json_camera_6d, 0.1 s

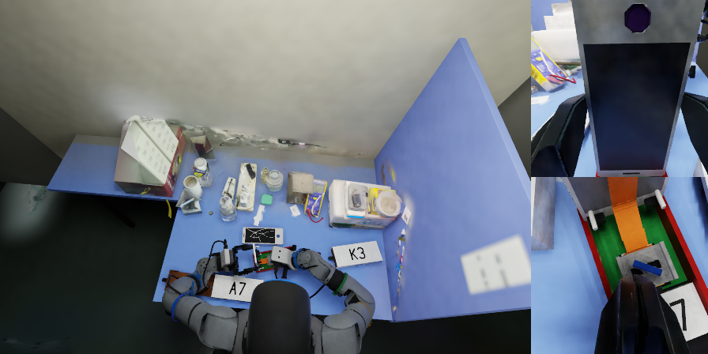R 37 312 972, -64 28 71, 18 -85 50, 0. L -36 274 906, 98 -18 -1, 15 86 -48, 64. Camera 1026, 2 -50 -87
{"right": {"position": [0.037, 0.312, 0.972], "rotation": [-0.744, -0.449, -0.494, 0.182, -0.849, 0.497], "gripper": 0.000}, "left": {"position": [-0.036, 0.274, 0.906], "rotation": [-0.092, -0.469, -0.878, 0.153, 0.865, -0.478], "gripper": 0.064}}

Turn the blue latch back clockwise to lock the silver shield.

{"right": {"position": [0.029, 0.312, 0.973], "rotation": [-0.750, -0.443, -0.492, 0.178, -0.850, 0.496], "gripper": 0.000}, "left": {"position": [-0.036, 0.274, 0.906], "rotation": [-0.092, -0.469, -0.878, 0.153, 0.865, -0.478], "gripper": 0.052}}
